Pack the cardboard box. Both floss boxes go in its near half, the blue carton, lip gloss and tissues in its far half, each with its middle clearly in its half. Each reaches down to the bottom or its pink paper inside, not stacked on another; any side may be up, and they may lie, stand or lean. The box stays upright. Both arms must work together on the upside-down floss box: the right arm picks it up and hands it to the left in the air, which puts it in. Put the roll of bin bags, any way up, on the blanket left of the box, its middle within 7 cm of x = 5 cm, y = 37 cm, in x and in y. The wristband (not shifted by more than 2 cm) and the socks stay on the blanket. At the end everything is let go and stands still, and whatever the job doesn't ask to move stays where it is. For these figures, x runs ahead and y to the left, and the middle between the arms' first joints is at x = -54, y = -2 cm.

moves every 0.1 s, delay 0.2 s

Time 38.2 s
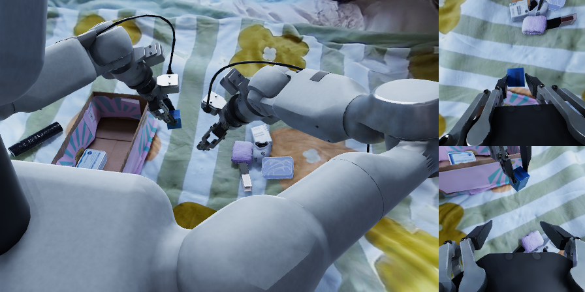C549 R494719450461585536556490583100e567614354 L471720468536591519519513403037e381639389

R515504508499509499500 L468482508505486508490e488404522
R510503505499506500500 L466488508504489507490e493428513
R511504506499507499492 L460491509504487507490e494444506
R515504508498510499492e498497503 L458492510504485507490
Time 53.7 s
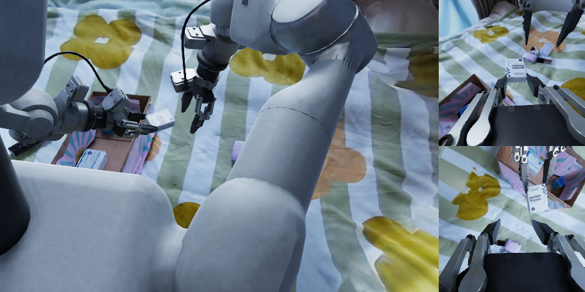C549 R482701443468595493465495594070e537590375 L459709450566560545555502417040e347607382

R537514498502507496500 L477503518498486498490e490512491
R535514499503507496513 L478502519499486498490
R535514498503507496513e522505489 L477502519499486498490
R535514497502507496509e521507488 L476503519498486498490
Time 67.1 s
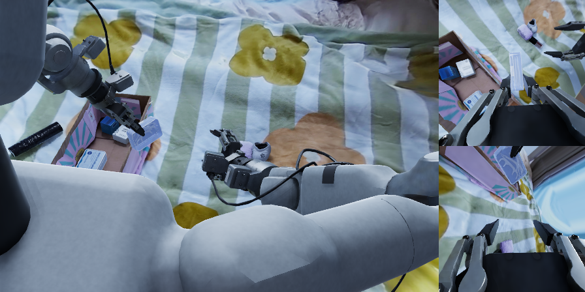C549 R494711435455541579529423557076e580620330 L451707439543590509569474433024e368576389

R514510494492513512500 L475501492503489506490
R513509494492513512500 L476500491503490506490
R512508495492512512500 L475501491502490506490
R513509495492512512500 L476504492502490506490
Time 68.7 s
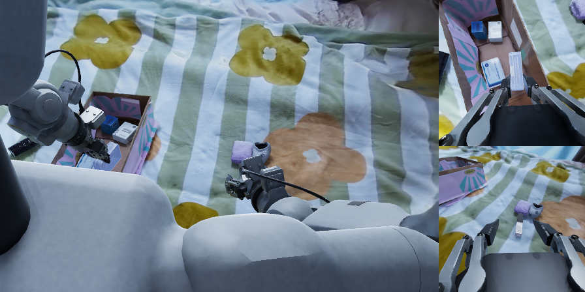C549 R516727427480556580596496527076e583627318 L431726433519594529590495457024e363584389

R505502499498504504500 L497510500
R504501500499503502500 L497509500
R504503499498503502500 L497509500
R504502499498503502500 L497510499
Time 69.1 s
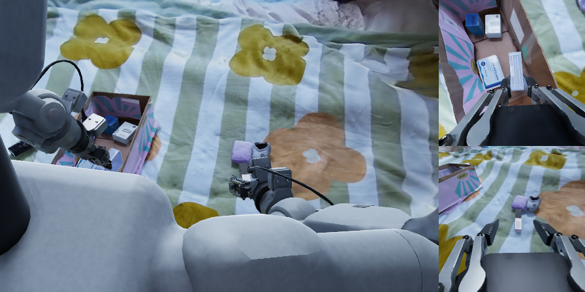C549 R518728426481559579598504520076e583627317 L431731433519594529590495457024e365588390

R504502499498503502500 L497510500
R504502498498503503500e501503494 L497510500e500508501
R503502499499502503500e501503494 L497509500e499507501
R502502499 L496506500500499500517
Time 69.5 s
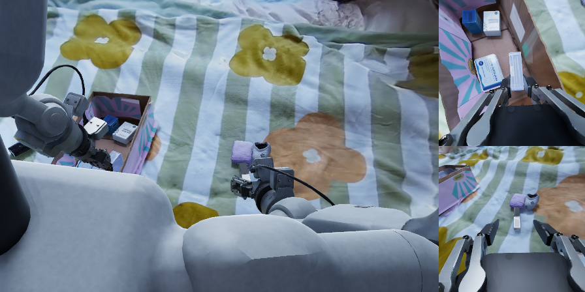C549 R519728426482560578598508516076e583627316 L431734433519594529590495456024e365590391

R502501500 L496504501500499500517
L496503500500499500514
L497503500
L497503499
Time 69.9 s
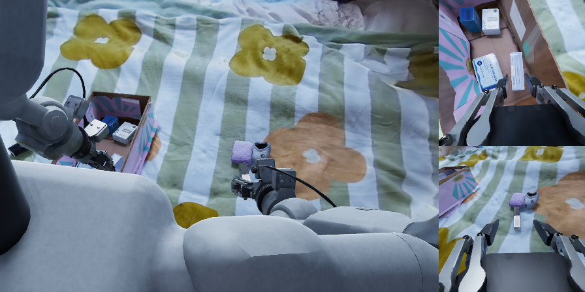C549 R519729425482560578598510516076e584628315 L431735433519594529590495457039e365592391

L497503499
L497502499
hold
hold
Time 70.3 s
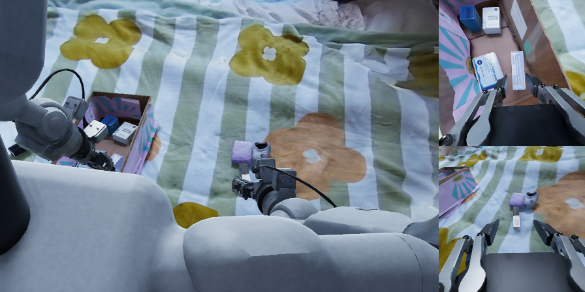C549 R520729425482560578598510515076e584628315 L430736433519594529590495457040e365592391

hold
hold
R500503502500500499489 L500486499500501500500
R499506504500500498489 L499473497500503500500
R497514508500499497476 L503469500500510500500
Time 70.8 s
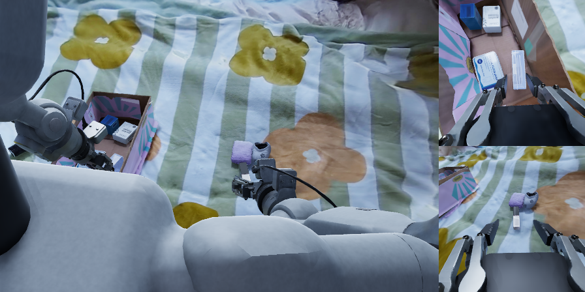C549 R520729425482560578598510515074e583628316 L430735432519594529590495457040e365591391

R496520510500499497482 L506474501500517500500
R498524510500499498489 L507480505501518500500e493487493
R498523510 L506486506501518500500e495493495
R499519508 L507488507501518500500
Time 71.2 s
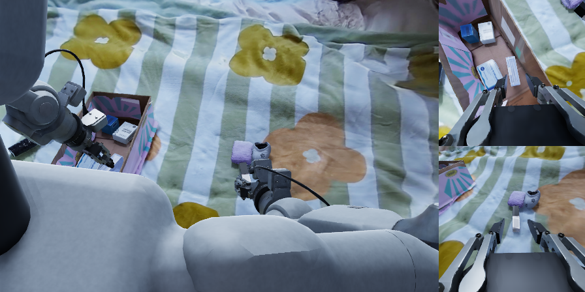C549 R519734429483560578598507516052e581631319 L432725432524594525581495442040e362583388

R498515506 L507487508502518500500
R498512504 L507488508502518500500
R498510503 L506489508501518500500
R498507502500500500464 L506489509501518501510
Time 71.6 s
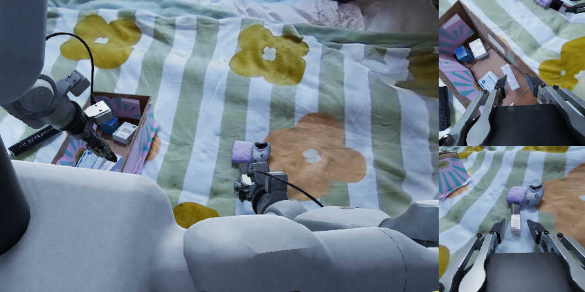C549 R519741432483560578598506516051e578636323 L436719433531593518559495420040e363579388

R499504501500500500464 L506489509501518501510
R498502500500500500474 L508489508501518500507e506499502
R498501500500500500492 L508489510502517500500e505501502
R498500499500500500489 L509489509501517500500
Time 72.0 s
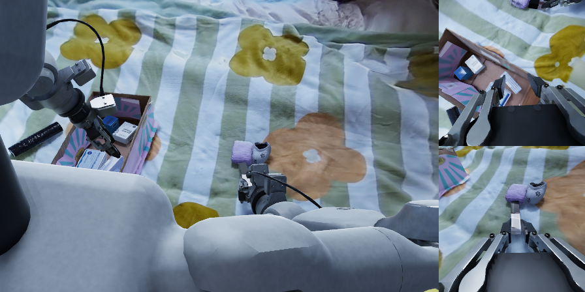C549 R519743433484560578599506516022e577637324 L439716435534593510538496408048e367577388

R498500499500500500489 L510490507501518500500
R499491499499500500489 L509490509502518500500
R499483500 L508490509501518500500
R500475502e507492489 L506491509501515500500
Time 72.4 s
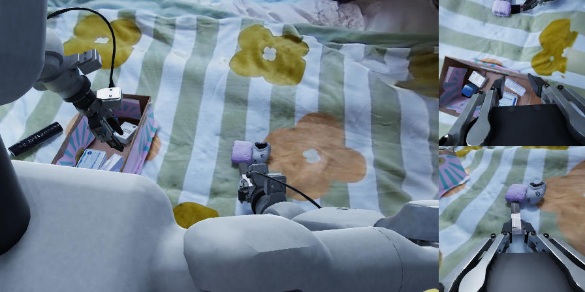C549 R518743432484561578599506516020e578637324 L444711437536593500509497400049e371576390

R499476502e507494489 L504494509502511501500e506504503
R499479501 L503497504501509501500
R498484500 L506497502500507499500
R499488502 L503498503500504500500
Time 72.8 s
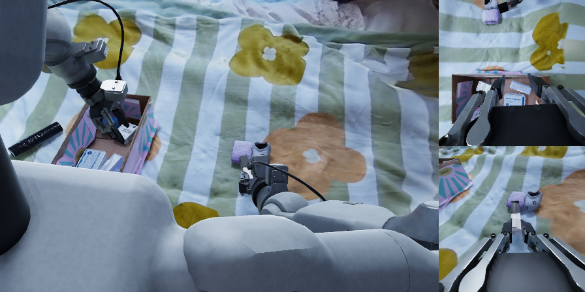C549 R518735432484561578599506516020e580634321 L446708439535594495490498401049e376576391

R499490502 L502498503500505500500
R501491501 L503498502500507500500
R501490501 L504498503501506500500
R500490501 L504497503501506500500
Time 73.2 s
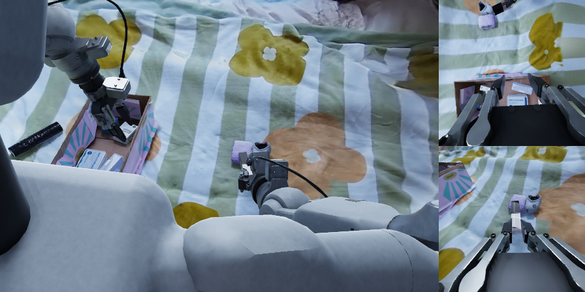C549 R518731433483561578599506516020e581632320 L447707440535593492483498401049e377577392

R500490501 L504497502500507500500
R500491502 L503498503500506500500
R501495502 L502499502
R500497501
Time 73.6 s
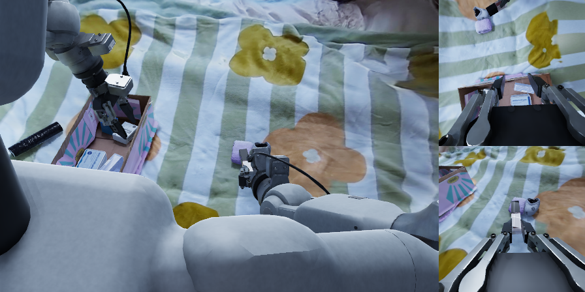C549 R518728433483561578599506516020e582631319 L448705440534593489474498403049e380577393

hold
hold
hold
hold
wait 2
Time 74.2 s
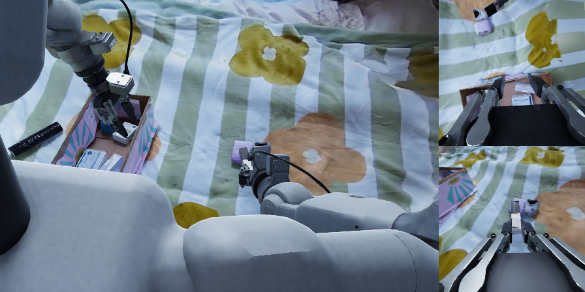C549 R518727433484561578599506516020e582630319 L449705441534593489472498404049e381577393

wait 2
R493497501501495500490
R486495502502490500490
R481493504502486499490
R478493504502483499490
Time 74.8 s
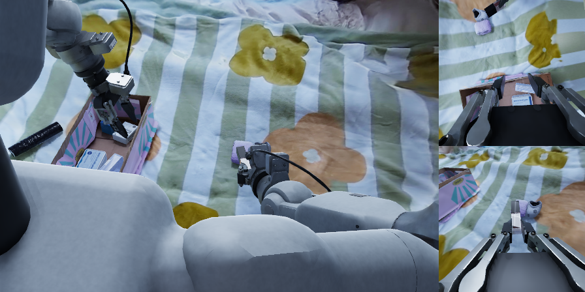C549 R515726433478559577597507523020e582630319 L449705441534593489472498404049e381577393

R475490506503482499490 L504496502500502500500
R475492506502482499490 L507493504500504500500
R473491506502482499490 L512489507501506500500
R475491507503482499490 L513488508501507500500
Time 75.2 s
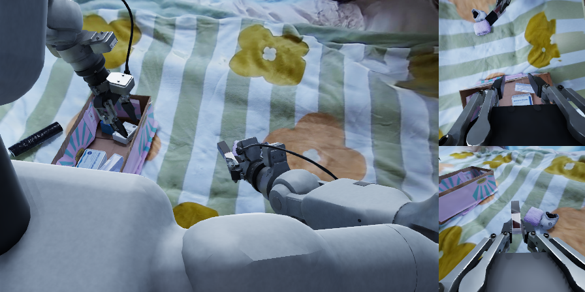C549 R504722435459557571588505547020e582628322 L450704441533593487470498405049e382578393

R474491506503481499490e494505513 L515485509501508499500e507506503
R476492507502482499490e492506515 L515484510501509500500e507509504
R475489508502483500490 L518483510501509499500
R473488508503483500490 L520483511501509499500
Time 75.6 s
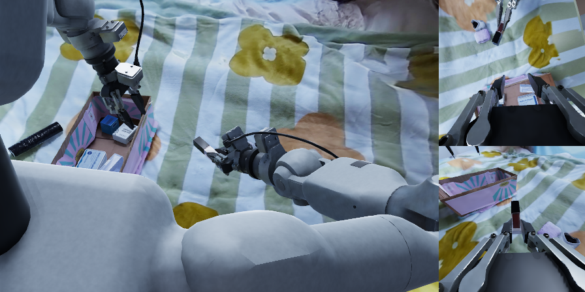C549 R493718436441556559572502570020e579628328 L454699444531594484458498409049e387579394

R476486509503489500490 L514486510500507500500
R481487507501494499490 L510490508501505500500
R483489502500495499490 L507493506501503499500e500508502
R484489502501496500490 L505495503500503500500e498509502
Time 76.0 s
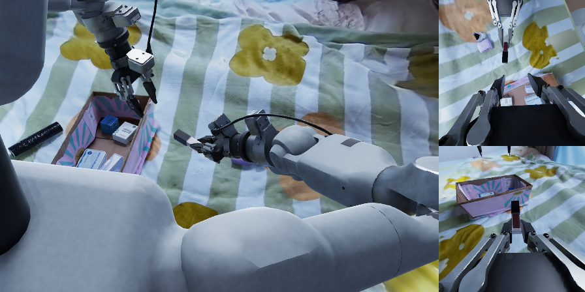C549 R483713439432555549559500581020e576629334 L461693447530594481449499414049e391581396

R487492501 L506495503
R489494500 L505496503500502499500
R491494501 L504496502
R492494501 L503497502
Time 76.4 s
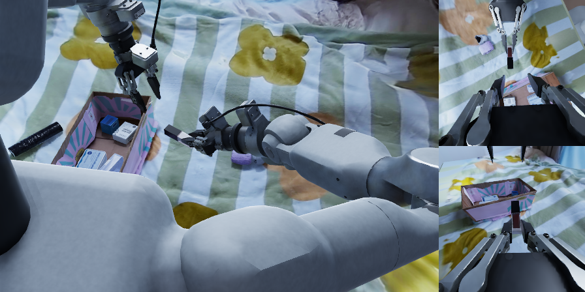C549 R479710440431555548557500582020e575628336 L463691448529594480446499416049e392583396

R492495501 L503497502500502500500
R492495501 L503497501
R492494500 L504498502e497506501
R494496500e499504499 L502499501e495507501
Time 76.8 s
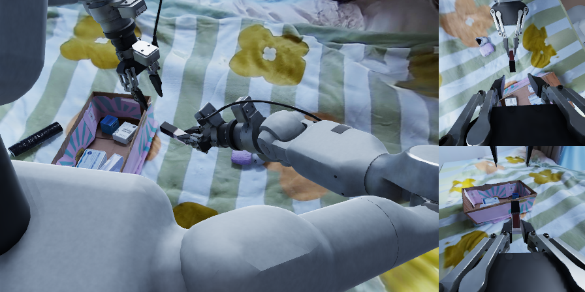C549 R476708440431555548557500582020e575628337 L464690448529593479444499417049e393584396

R496498500e499505499 L503499500
R498501499
R498502498
R498502499
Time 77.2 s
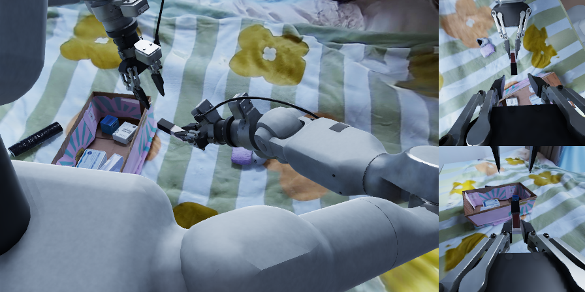C549 R475706441431554548557500582020e575628337 L464690448529593479444499417049e393585397

R498502499
hold
hold
hold
hold
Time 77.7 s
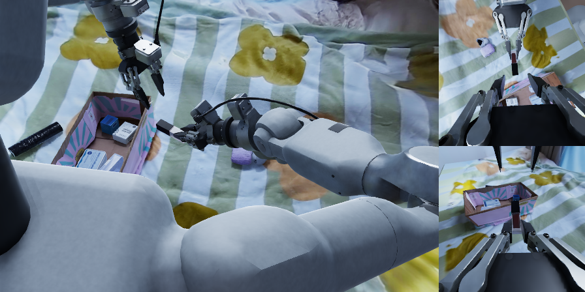C549 R475707441431554547556500583020e575629337 L464690448529593479444499417049e393586397

L501506499
L503513498500499498500
L506521496500498497500
L507526494499497498500
L508526493
L508522494499499499500e496520502
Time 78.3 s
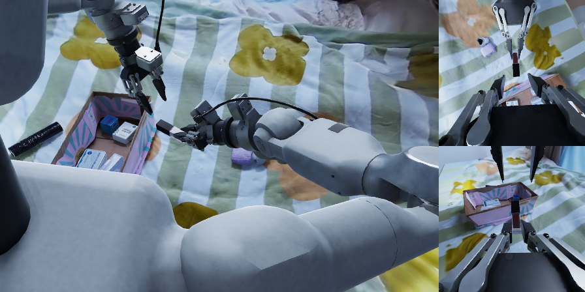C549 R475707441431554547556500583020e575629337 L465695448532593480446501416049e392588397

L506517496e494519502
L506508498
L505506499
L504507500
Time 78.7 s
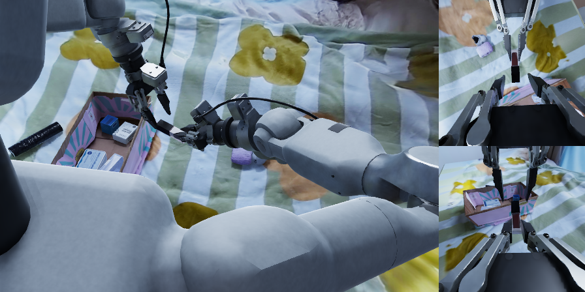C549 R475707441431554547556500583020e575629337 L468704445533592479447500415049e391595398

L504508498
L504507499
L503507499e497510500
L503508499e496512500
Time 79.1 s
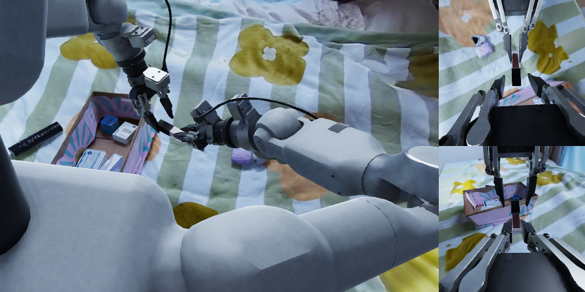C549 R475707441431554547556500583020e575629337 L469706445533592479447500415049e392597398

L505505498
L503502499500500499460
L502501500500500499460
L501501500500500500472
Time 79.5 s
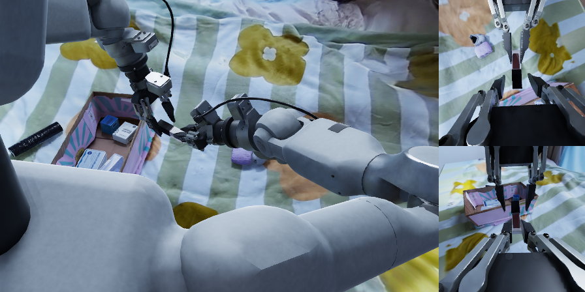C549 R475707441431554547556500583020e575629337 L470709445533592480447500415038e391600398

L501501500500500500490
L501500501500500500490
L501500501500500500490
hold
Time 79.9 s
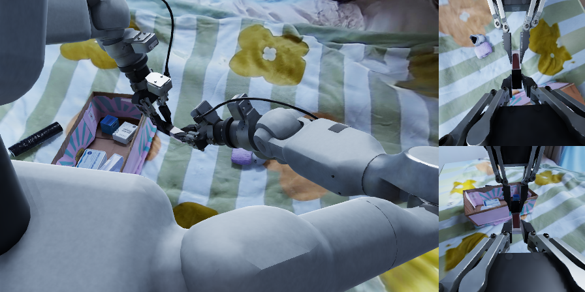C549 R475707441431554548556500583020e575629337 L470709445533592479447500415021e391601398

hold
hold
R500499499500500500524
R501499498500500500524
R501499499500500500519
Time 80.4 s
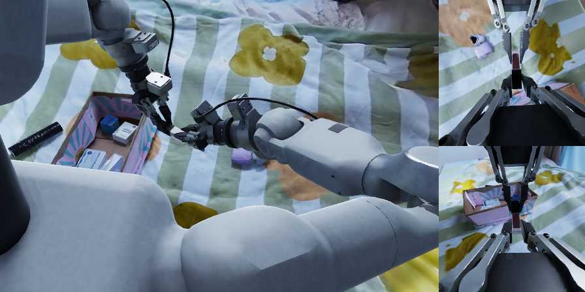C549 R475707441431554547556500583023e575629337 L470709445533592479447500415021e391601398

R503500501500500500506
R503500501 L493500503501500501490
R503500502 L485499506
R503500502 L474499511502500503490
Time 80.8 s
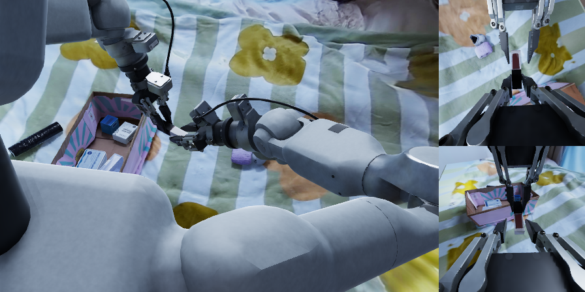C549 R474707440430554547556500583042e575629337 L470709445533592480447500415021e391600398

R503500501 L468498514503499505490
R502500501 L466497515503499505490e485501498
L467498514502500504490e485503498
L471499513501499503490
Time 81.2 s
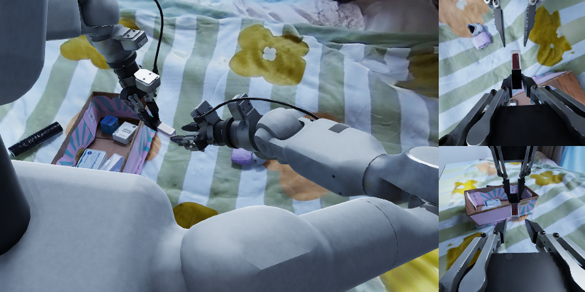C549 R475707440430554547556500583043e575629337 L460709449529594483448500415021e388599398

L469500514502499504490
L466499515503499505490
L465498515503499505490
L466499515502500504490
